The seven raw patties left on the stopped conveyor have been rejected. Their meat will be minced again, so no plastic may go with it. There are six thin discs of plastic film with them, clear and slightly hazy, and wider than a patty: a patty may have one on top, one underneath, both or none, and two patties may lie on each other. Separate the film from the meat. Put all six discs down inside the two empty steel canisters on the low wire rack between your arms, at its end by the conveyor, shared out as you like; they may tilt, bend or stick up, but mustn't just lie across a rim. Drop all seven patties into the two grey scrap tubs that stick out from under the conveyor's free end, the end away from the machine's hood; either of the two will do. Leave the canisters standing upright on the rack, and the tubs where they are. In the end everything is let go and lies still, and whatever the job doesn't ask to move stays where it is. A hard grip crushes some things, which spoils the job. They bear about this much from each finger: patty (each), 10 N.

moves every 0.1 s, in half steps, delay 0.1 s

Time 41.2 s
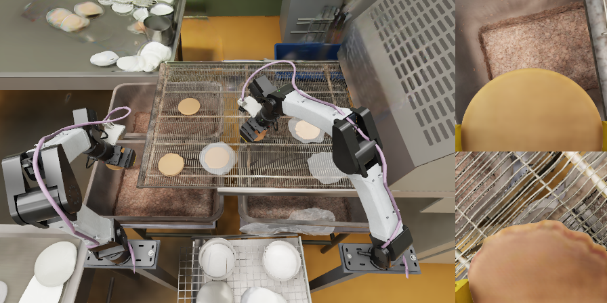C557 R515702403471593524566501575088 L394700371504595530598502481085

R508544486493504492500 L489504510503506493510
R507530490496502494500 L500496515505506494510
R506514496 L505494513505506494506
L507494514505504494500
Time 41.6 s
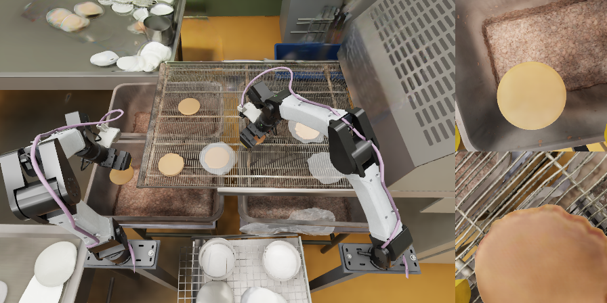C557 R516708401475594521567501574094 L390702370504596529598502480093

L506494511503502493500
L506496511503502493500
L506498507502502495500
L505500502
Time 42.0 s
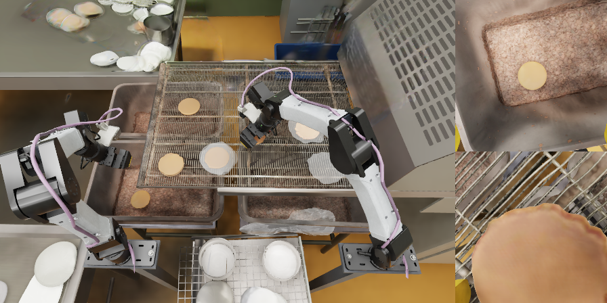C557 R516708401475594521567501574094 L391701372506595531598500479093

hold
hold
hold
hold
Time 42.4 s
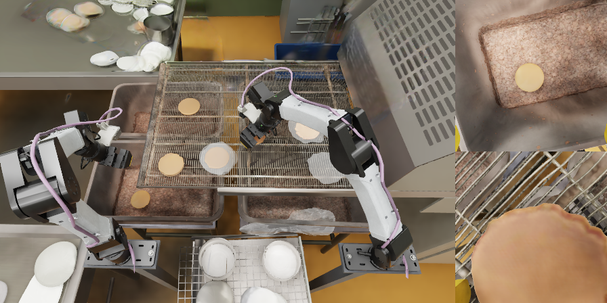C557 R516708401475594521567501574094 L391701372508595531598499479093

R500488500 L512494499497502501500
R500478500 L523490497497504501500
R500462500 L555474494493510501500
R499444502500502500500 L585460492491516505500
R514416508503512503500 L610446495492520507500
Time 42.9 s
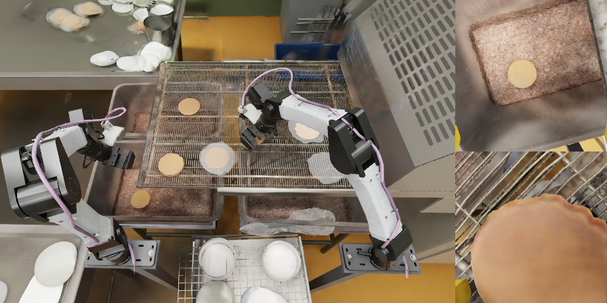C557 R518708399477596518567502574094 L399700370512596524596496471093

R528394517505522504500 L620440497493520510500
R572392515504538502495 L625458495492518512500
R603380524511550505495 L626476493492516512500
R640390530511558505495 L608492489492510512500
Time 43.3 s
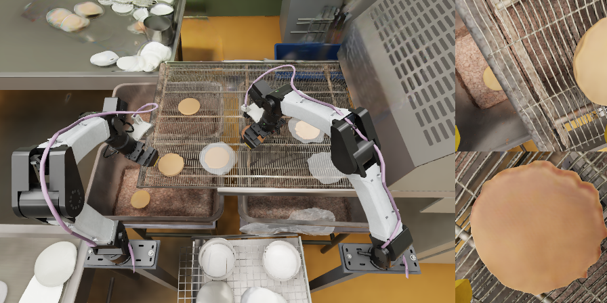C557 R523703397482597516573503568091 L420693370513598518589496455093

R663420523506562501495 L588506489492506512500
R647454514503554499495 L555514490492500512500
R625474506503546499495 L532512492495498511500
R586474504504534500495 L511506496498494510500
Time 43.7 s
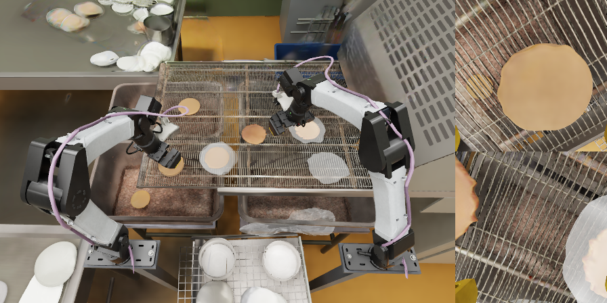C557 R548697399490598520591501542083 L437694369512598513585496447093

R559466505505524502495 L499502497499494508500
R533458508509516504495 L495500498499494508500
R521454507511510505495 L495502498499494508500
R516454507509508504495 L495502498499496506500
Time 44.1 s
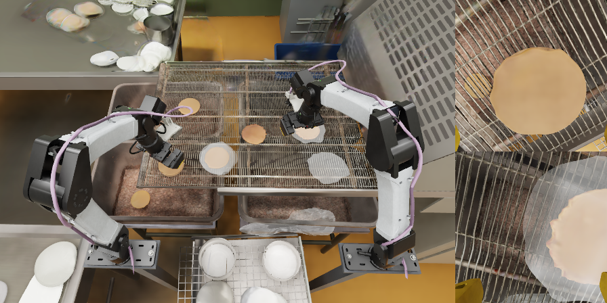C557 R554698398492598519594501534075 L438694369511599512585497448093

R516454507510506502495 L495502496499496506500
R516456509510506502495 L495502496499498506500
R516456509510504502495 L497500497
R513462506507504503495 L496500498
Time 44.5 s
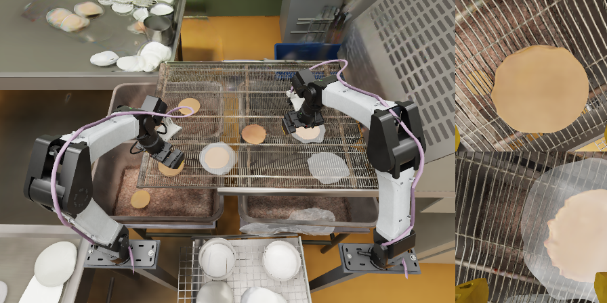C557 R554697399492597521594501533069 L437694369509599512586498449093

R510476502504502502495
R505494498500500500495
R502504496498500499495
R500506496498500499495
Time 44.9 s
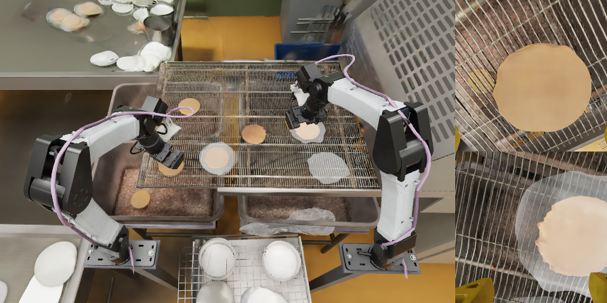C557 R555692400491597524595501531061 L437694369508599512586499449093

R502504496498500499495
R501504498498500499495
R500502500500500500495
R500502500500500500495
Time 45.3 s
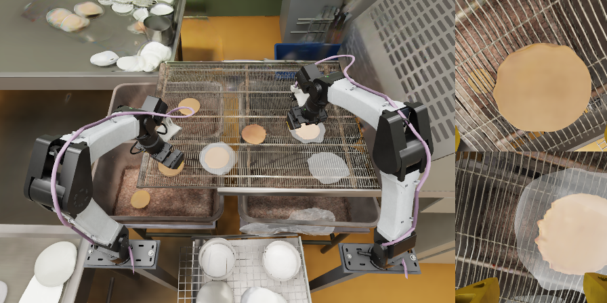C557 R556692400491597524595501531053 L437694369508599512586499449093

R498502499500500500495
R499502502500500500495
R499500502500500500495
R499500502500500500495
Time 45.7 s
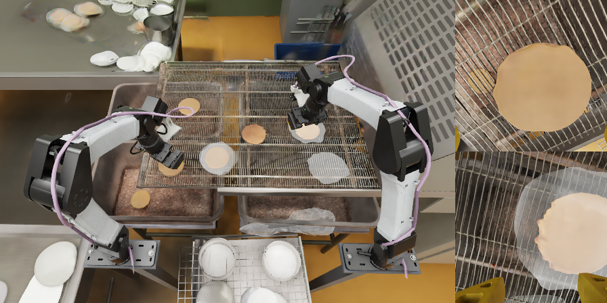C557 R556692399491597524595501531047 L437694369508599512586499449093

R499502502500500500495
R499500502500500500495
R500500500500500500495
R499500502500500500495
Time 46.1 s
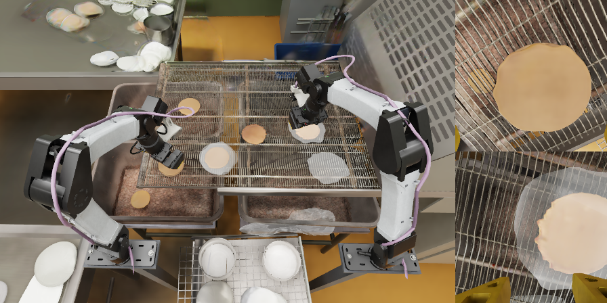C557 R556692399491597524595501531040 L437694369508599512586499449093

R499500502
R499500502
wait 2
L505512498
L511526496
L515544496
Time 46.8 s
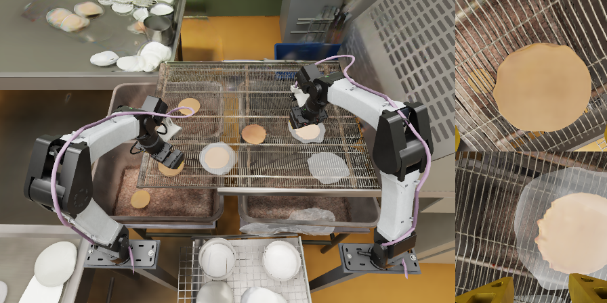C557 R556692399491597524595501531036 L438694370508599514586500449093

L515562487
L508564482492498503500
L501556483492496503500
L499548487495496502500
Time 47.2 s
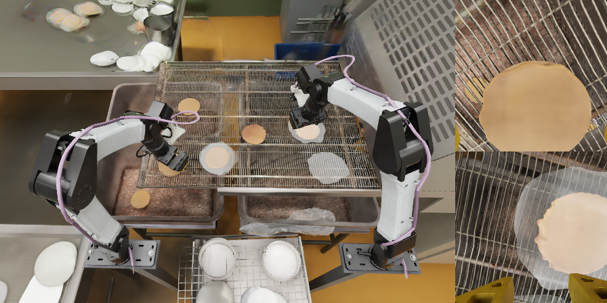C557 R556692399491597524595501531036 L440700370509599515586500449093

L499548488495498502500
L498546486493498501500
L498542486492498503500
L498534486495498502500
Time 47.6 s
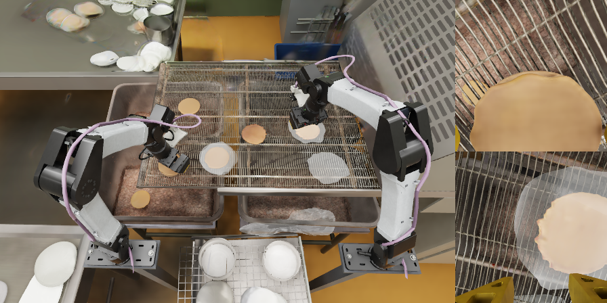C557 R556692399491597524595501531036 L440705371509599514586499449093

L498526486
L497522483
L497520483495498502500
L498518486
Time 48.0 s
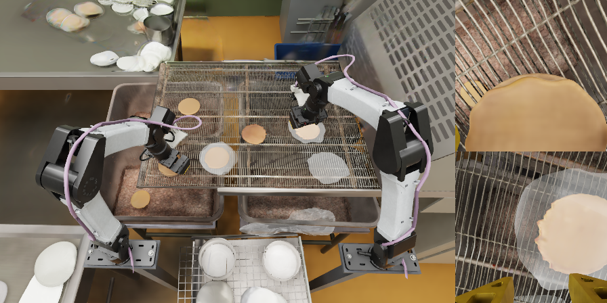C557 R556692400491597524595501531036 L440705371509599514586499449093

L498518486
L497516488
L497512492
L499506497
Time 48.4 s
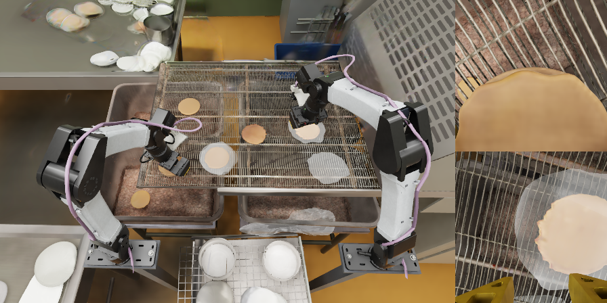C557 R556692400491597524595501531036 L440707369509599513586499450093

hold
hold
L501502498500500500495
L501502498500500500495
L499502497499500502495
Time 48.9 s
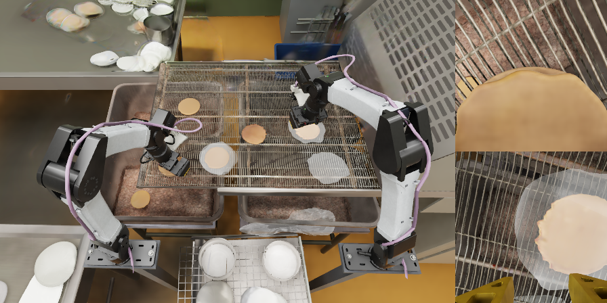C557 R556692400491597524595501531036 L440708369509599513586499450090

L498504499497500501495
L496504498499500502495
L496504498499500502495
L497498501
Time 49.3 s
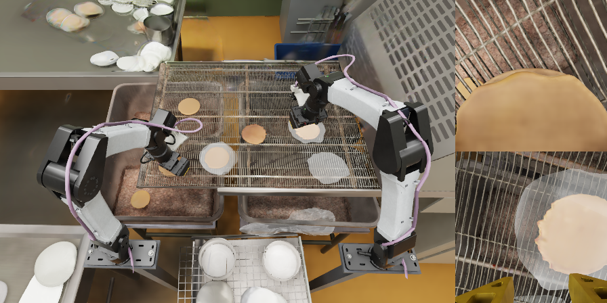C557 R556692400491597524595501531036 L440708369509599513586499450086

L498492504
L499476506499500502509
L500462509
L501446512
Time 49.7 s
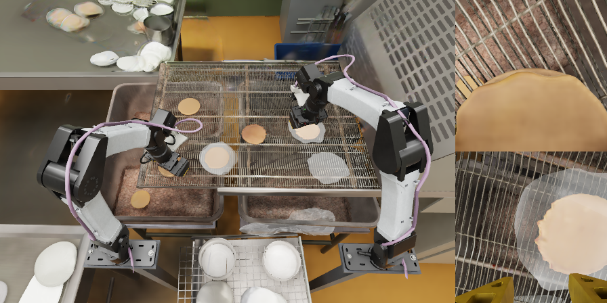C557 R556692400491597524595501531036 L439707367507599509586499450086

L506434520508500497500
L508434526513500495500
L509434528516500494500
L509442528516500494500
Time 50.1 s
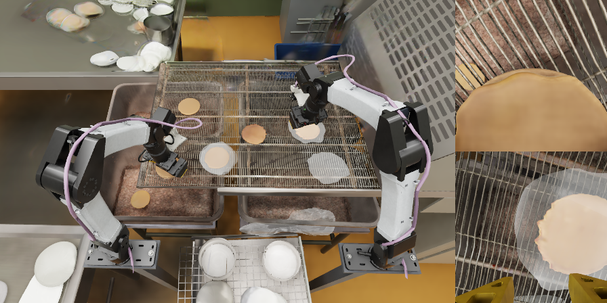C557 R556692400491597524595501531036 L439704366506600506586498450086

L509450528514500493500
L509454528514500493500
L510456526514500493500
L510456526514500493500
L508456526513500495500
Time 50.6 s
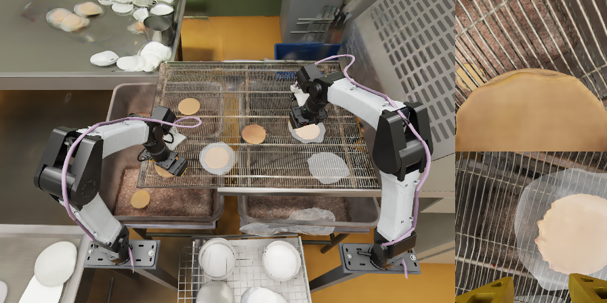C557 R556692400491597524595501531036 L439703366506600507586499450086

L507462523511500494500
L504478515508500497500
L501494503
hold
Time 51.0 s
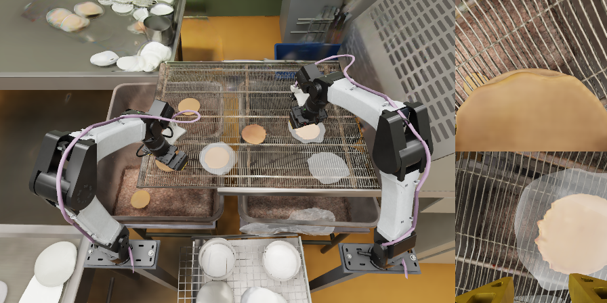C557 R556692400491597524595501531036 L440698369508599513586500450086

hold
L485500500500496500500
L471500500500492500500
L435498499500478500500
L402498498497466501500
L371506490496454500500
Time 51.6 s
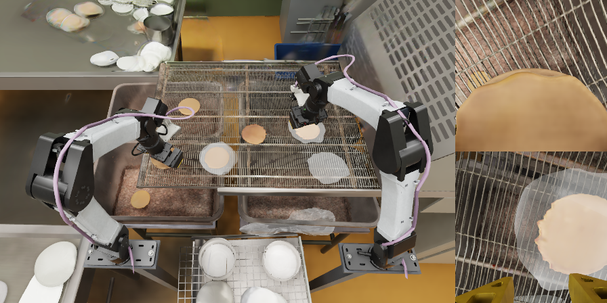C557 R556692400491597524595501531036 L432695372507598516591500460086

L357516486493450501500
L354526483493448501500
L359532483493448501500
L378538483494456499500
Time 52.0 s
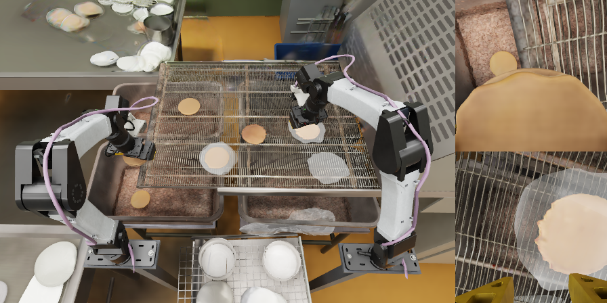C557 R556692400491597524595501531036 L406695372502598517600500491086

L396542486494462499500
L430544484490474498500
L455542484490484498500
L478530490493492497514
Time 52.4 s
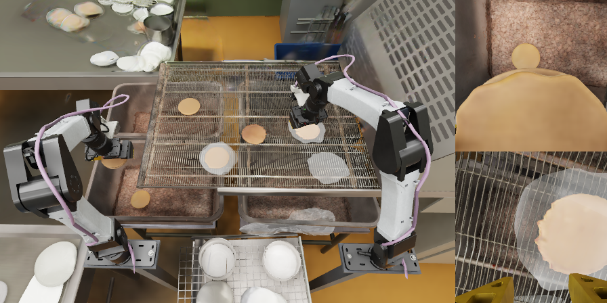C557 R556692400491597524595501531036 L392698371498599517600500509086

L490524493495496498509
L498524495495498498505
L498524495494500499500
L498524495494500499500
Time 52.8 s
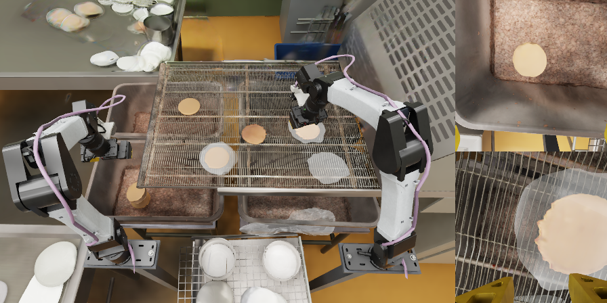C557 R556692400491597524595501531036 L391698371498599517599500510093

L499524493494500499500
L501520494
L501512494
L501510494
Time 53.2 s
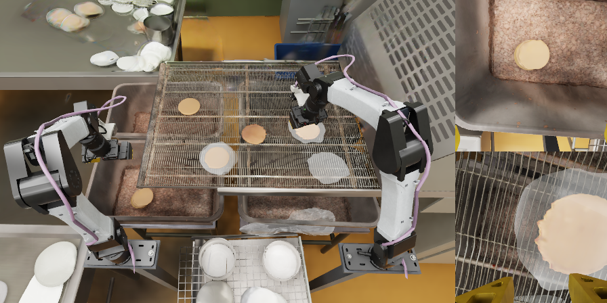C557 R556692400491597524595501531036 L391700371499599516599500510093

L501508494
L501506494
L501504494
L501504494
L502504496
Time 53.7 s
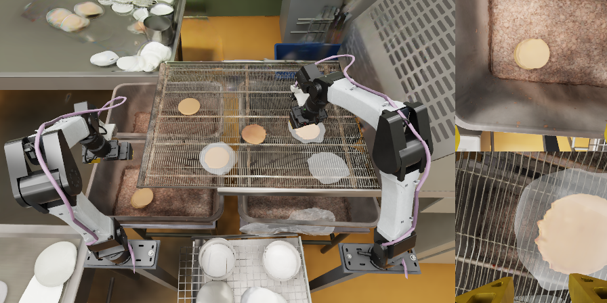C557 R556692400491597524595501531036 L391701370499599515599500510093

L502502496
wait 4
L513492499500504500500
L529486500500508500500
L566468499501516498494
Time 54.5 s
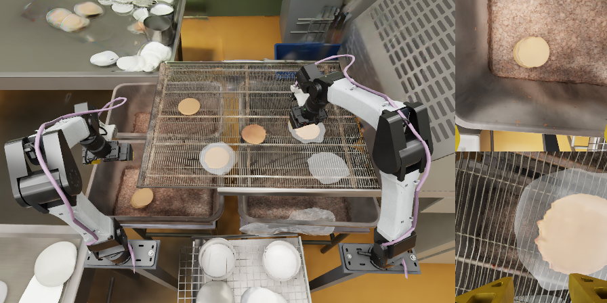C557 R556692400491597524595501531036 L391701370499599515599500510093

L602450498503526499494
L633438503506532501488
L646438506509532500488
L653450510509530500488
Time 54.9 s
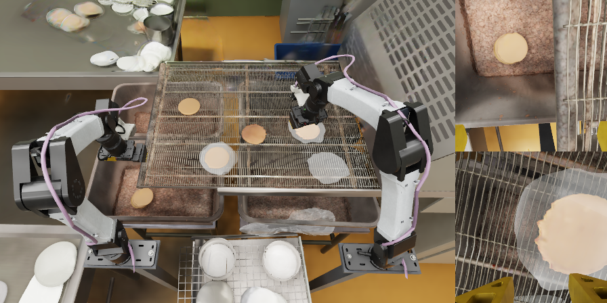C557 R556692400491597524595501531036 L409697368502599512600499492081

L653454516511528500488
L655454517512528499488
L655460515510528498488
L657472511506528501488
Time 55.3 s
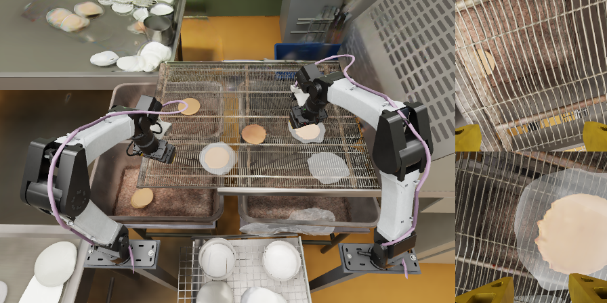C557 R556692400491597524595501531036 L436692368506599513595498469063

L658476510504528500488
L660478510504528500488
L660478510505528498488
L643486509505524498489
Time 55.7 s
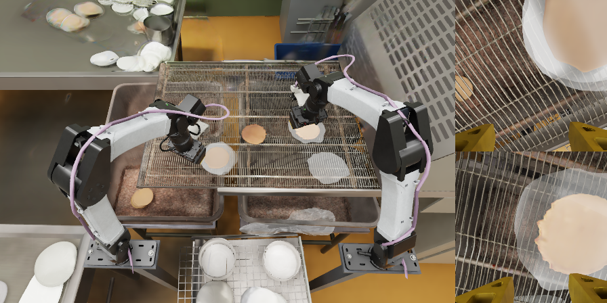C557 R556692400491597524595501531036 L463691369508599511587499450045

L626492508505522498494
L589494507505514498500
L563492506505510498500
L534488507504504500500
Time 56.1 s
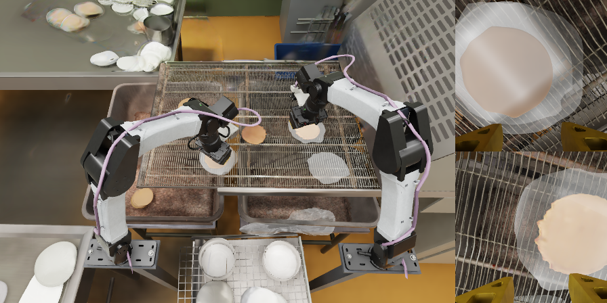C557 R556692400491597524595501531036 L482692369510599511579498439037

L523484508
L514484508
L515484507
L513486506
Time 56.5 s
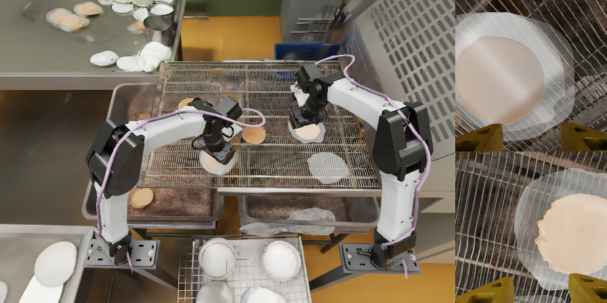C557 R556692400491597524595501531036 L483693369510599511578499438037

L515486507
L511488505
L505494502
hold
